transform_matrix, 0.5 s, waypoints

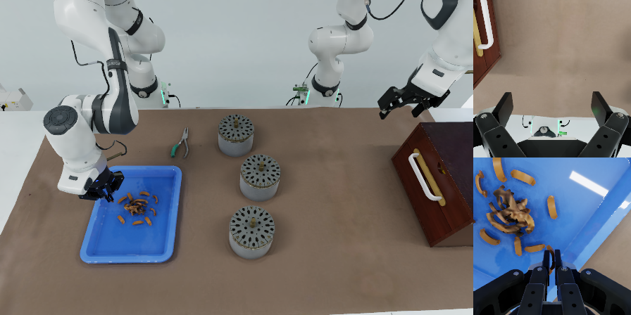R 593 -424 76, 0 -3 -100, 52 -86 2, 8. L 518 393 330, -14 0 -99, 4 -100 0, 88. Camera 1037 -77 865, -59 5 -80, 5 100 3
right matrix: 0.855 0.518 0.002 0.593 0.518 -0.855 -0.026 -0.424 -0.012 0.023 -1.000 0.076; gripper: 0.008
left matrix: 0.989 0.040 -0.144 0.518 0.040 -0.999 -0.002 0.393 -0.144 -0.004 -0.990 0.330; gripper: 0.088

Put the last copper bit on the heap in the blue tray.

right matrix: 0.862 0.507 -0.006 0.599 0.507 -0.862 0.001 -0.424 -0.005 -0.004 -1.000 0.029; gripper: 0.000
